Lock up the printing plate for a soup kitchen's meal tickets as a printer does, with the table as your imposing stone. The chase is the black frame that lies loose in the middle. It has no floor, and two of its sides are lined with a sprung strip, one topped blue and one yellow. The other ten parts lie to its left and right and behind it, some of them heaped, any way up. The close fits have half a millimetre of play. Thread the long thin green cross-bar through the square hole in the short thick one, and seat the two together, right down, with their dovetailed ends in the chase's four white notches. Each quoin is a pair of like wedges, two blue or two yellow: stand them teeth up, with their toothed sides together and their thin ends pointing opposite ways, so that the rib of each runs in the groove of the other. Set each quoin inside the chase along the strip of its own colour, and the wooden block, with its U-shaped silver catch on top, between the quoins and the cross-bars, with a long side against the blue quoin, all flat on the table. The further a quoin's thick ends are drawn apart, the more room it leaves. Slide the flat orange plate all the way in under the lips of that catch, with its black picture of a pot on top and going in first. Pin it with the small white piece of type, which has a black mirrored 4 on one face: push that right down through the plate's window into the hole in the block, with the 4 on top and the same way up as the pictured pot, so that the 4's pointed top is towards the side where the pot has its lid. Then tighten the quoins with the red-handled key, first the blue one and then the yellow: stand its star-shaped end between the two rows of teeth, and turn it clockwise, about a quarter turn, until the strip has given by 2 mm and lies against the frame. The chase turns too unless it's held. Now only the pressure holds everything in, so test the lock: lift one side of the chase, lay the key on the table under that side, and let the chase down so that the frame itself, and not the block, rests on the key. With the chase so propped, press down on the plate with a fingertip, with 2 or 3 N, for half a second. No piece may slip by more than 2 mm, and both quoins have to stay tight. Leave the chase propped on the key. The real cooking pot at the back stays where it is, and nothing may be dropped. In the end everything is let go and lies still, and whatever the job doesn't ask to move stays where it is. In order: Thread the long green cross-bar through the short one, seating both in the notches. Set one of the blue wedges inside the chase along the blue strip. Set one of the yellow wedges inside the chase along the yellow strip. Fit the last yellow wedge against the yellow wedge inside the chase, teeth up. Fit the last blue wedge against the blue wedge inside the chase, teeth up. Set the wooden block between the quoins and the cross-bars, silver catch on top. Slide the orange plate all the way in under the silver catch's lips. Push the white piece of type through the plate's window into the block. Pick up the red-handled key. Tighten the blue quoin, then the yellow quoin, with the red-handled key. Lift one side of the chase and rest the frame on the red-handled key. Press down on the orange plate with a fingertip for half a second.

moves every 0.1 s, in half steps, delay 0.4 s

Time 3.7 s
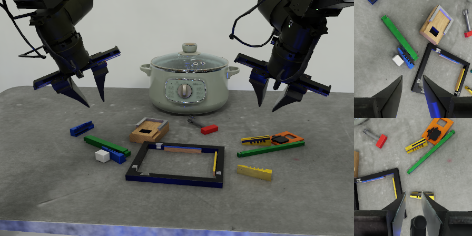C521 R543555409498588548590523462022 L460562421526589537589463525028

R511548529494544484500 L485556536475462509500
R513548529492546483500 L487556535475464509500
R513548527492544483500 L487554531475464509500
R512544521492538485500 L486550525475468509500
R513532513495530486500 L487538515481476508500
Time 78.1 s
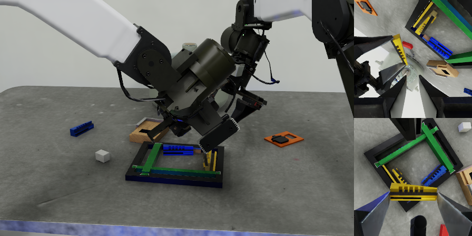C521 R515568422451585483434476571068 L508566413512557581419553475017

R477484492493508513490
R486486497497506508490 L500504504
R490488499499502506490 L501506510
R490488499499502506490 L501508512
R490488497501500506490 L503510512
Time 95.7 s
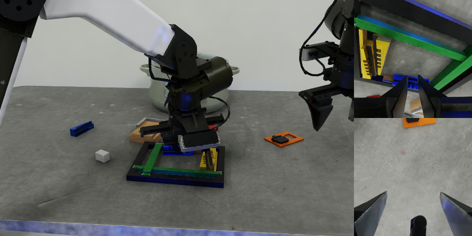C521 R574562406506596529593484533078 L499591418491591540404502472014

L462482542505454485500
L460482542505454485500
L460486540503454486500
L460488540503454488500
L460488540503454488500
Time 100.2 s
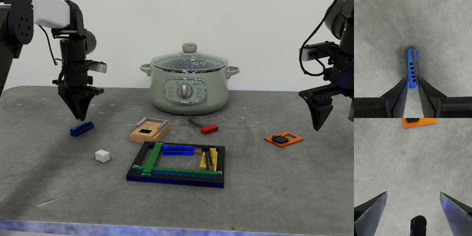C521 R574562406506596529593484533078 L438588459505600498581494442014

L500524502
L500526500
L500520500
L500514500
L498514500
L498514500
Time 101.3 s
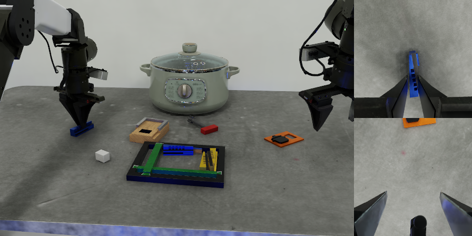C521 R574562406506596529593484533078 L438593459505600499581495442014

L498504498500500500492
L498504498500500500492
L500504498500500500492
L500504498
L498504498
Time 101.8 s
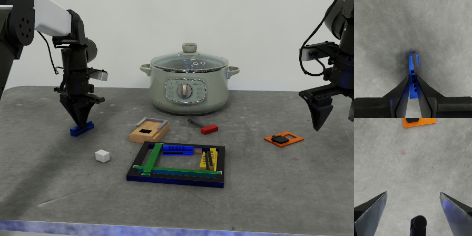C521 R574562406506596529593484533078 L438594460505600499581495442009

L498504498
L498504498
L500496498
L500488498
L498472498
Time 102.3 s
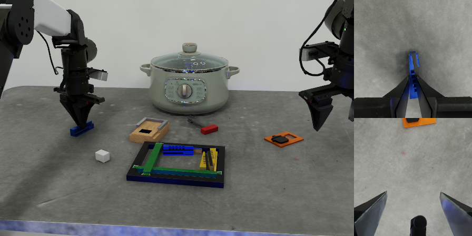C521 R574562406506596529593484533078 L438594460505600500581495442009

L500456498
L519458490500484500492
L540466480500468500492
L554470475502458498492
L556472474504454498492
L552476479504452498492
L550478481504452498492
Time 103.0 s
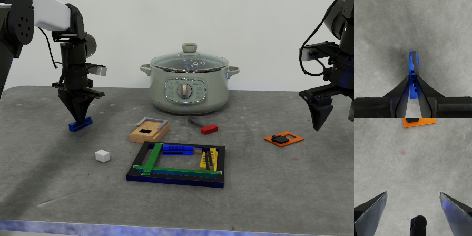C521 R574562406506596529593484533078 L439590458505600498585495447009

L552480479504452498492
L552478479504452498492
L554480479504452498492
L554482479504452498492
L552482479504452498492
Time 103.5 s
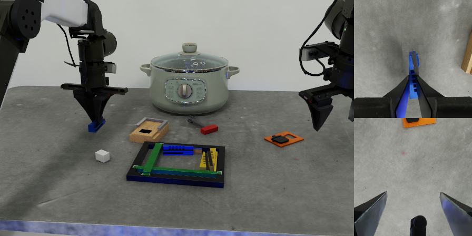C521 R574562406506596529593484533078 L451588452504600499597495477009

L552482479504450500492
L550482479504450500492
L550484477504452498492
L548484477504452498492
L552484477504452500492
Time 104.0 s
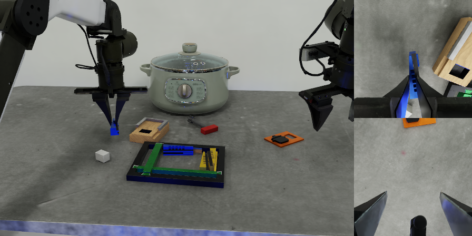C521 R574562406506596529593484533078 L462587446504600500599496512009

L552484477504452500492
L550484479504452500492
L548486479504450500492
L548488479504450500492
L548490477504452500492
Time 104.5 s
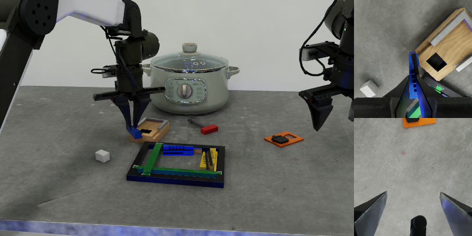C521 R574562406506596529593484533078 L473586440503600502589496546009

L548492479502452500492
L548494479502452500492
L546496477502452502492
L546496475502452502492
L542496478502454502492
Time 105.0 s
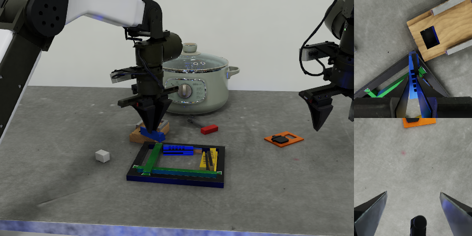C521 R574562406506596529593484533078 L484586433502600504567496574009

L527496485502466502492
L519496490502472502492
L519494492502476502492
L519494492502478502492
L515494490502482502492
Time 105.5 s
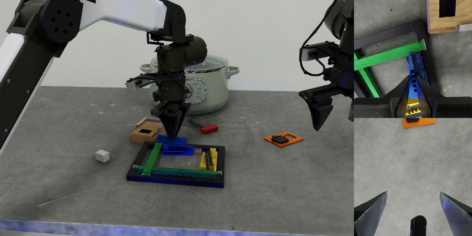C521 R574562406506596529593484533078 L495587427501600504539496592009

L511494491502484502492
L506494495502490502492
L508494497502490502492
L510494497502488502492
L512494495502486502492
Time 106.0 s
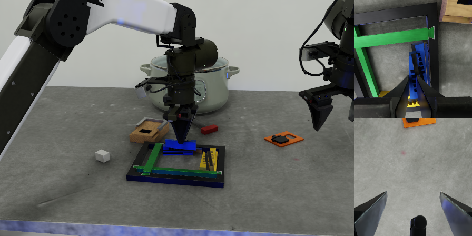C521 R574562406506596529593484533078 L500588424500600504524496597009

L508494495502490502492
L504492498502494502492
L498492500
L498492500
L498490500
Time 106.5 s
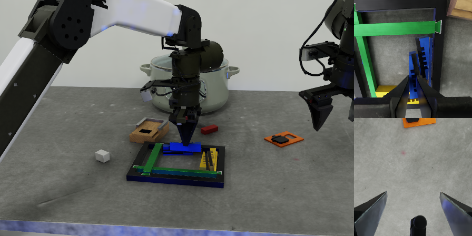C521 R574562406506596529593484533078 L502589423500600504516496599009

L498490502
L498492500
L498494500
L500496498
L500496500
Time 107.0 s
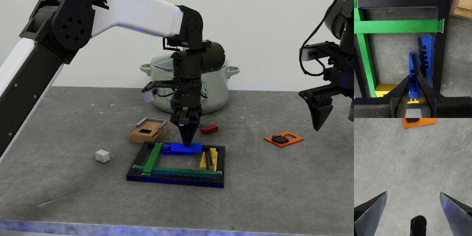C521 R574562406506596529593484533078 L502589423499600505514496599009

L500496500
hold
hold
hold
hold
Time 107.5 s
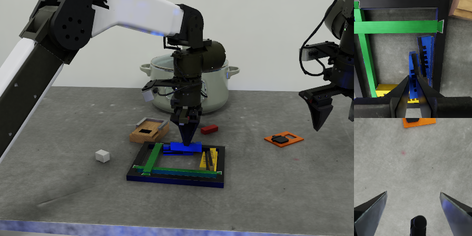C521 R574562406506596529593484533078 L502589423498600505514495599009

L498514500
L498524500
L500526502
L502522504500498498492
L502514504
L500512504
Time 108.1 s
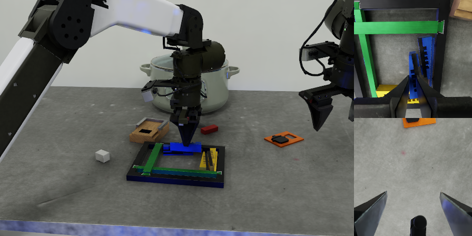C521 R574562406506596529593484533078 L502589422498600505514495599009

L500516502
L502514504
L503512506
L503508508
L501506508
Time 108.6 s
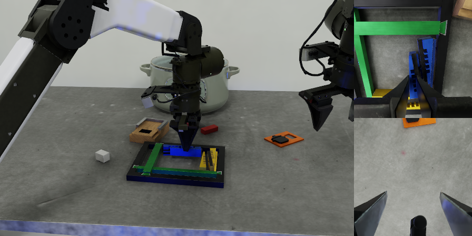C521 R574562406506596529593484533078 L502592423499600506513495599009

L501506506
L501506510
L501506510
L501506510
L501506508
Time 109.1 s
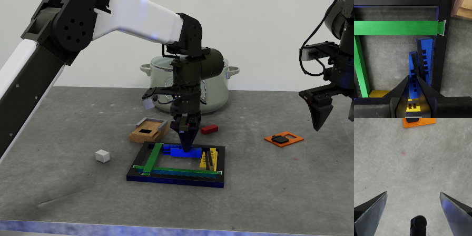C521 R574562406506596529593484533078 L502593424499600505512495599009

L501506508
L501506510
L501506510
L501506508
L501504506
L500500504
hold
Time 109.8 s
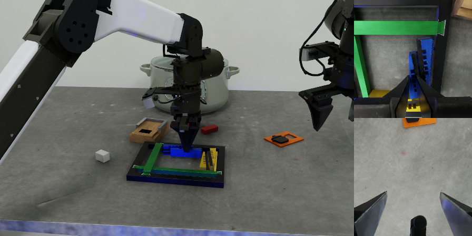C521 R574562406506596529593484533078 L502593424499600504513497599009

hold
L500500500500500502514
L500500500500500500505
hold
L499502494
L500500496
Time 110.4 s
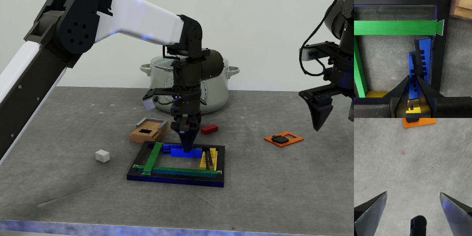C521 R574562406506596529593484533078 L502594425499600505513495599010

L500498496
L502500496
L499500494
L499500492
L501500494
hold
L502490498
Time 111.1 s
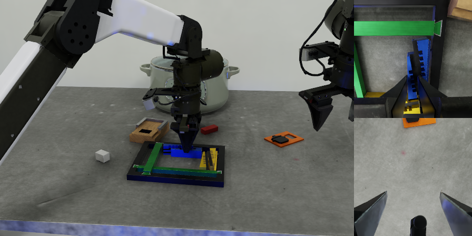C521 R574562406506596529593484533078 L502594426499600505513495599014

L502480496
L502470498
L502464498
L493470507504516502540
L485476516506532503540
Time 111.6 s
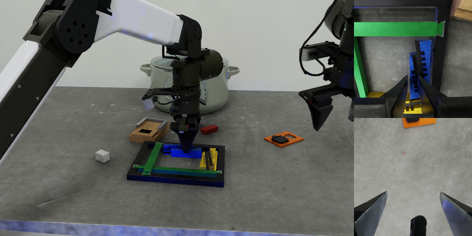C521 R574562406506596529593484533078 L502593425499600504513496599014

L480482524509542505540
L476482526509544507532
L478484526509546507519
L478486526509546505507
L479488528511546505500
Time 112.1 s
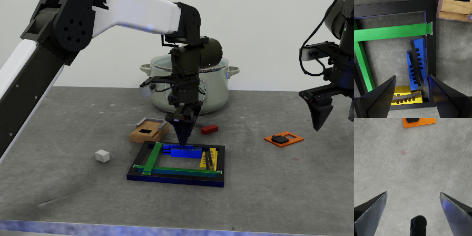C521 R574562406506596529593484533078 L501587427499600506525494597054

L481490530511546505500
L481492530511546505500
L481494530511546505500
L481494530511546505500
L483494532511546505500
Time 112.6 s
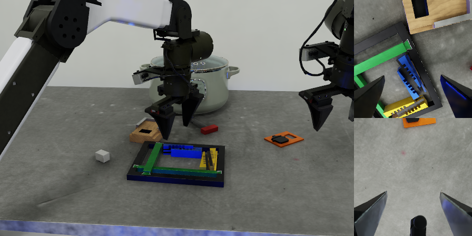C521 R574562406506596529593484533078 L496585433499599511557491582080

L483494530511546505500
L481494532511546505500
L483492532512546503500
L483494532512546503500
L485494534512546503500
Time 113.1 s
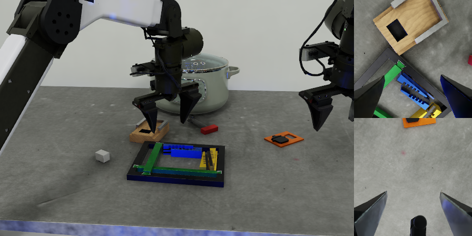C521 R574562406506596529593484533078 L492584439501599516582490557080

L485496534511546505500
L485496532511546505500
L485496532510546503500
L487498531512546503500
L489500531510542501500
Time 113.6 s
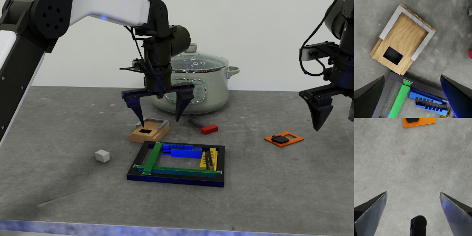C521 R574562406506596529593484533078 L488584445505598520597490524080

L498498522508530499500
L500498518508524499500
L500500516508524499500
L498498520508524499500
L496498522508522499500
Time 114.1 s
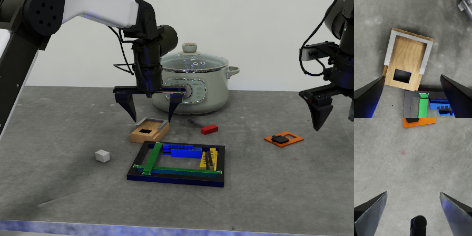C521 R574562406506596529593484533078 L484585451509597522599493491080

L498500520508522499500
L500500518506522497500
L503498514506514497500
L507496509504506498500
L509494507
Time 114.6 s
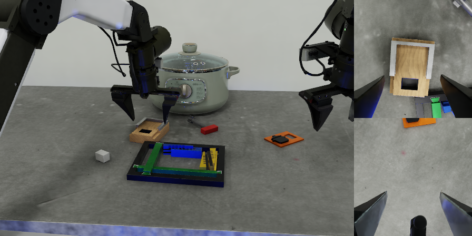C521 R574562406506596529593484533078 L483586453511597523596495473080

L509494507
L509496505
L509496505
L507496505
L505498506
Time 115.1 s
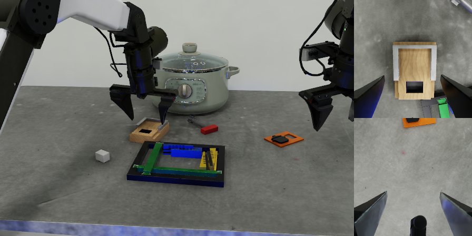C521 R574562406506596529593484533078 L482586454512596523594496467080

hold
hold
hold
hold
L500518500
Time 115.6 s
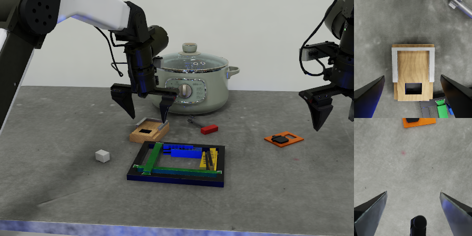C521 R574562406506596529593484533078 L483586455513596524594496466080

L502534502
L500536500
L500528500
L500512500
L498506500
L498504498500500500478
L498504498500500500478
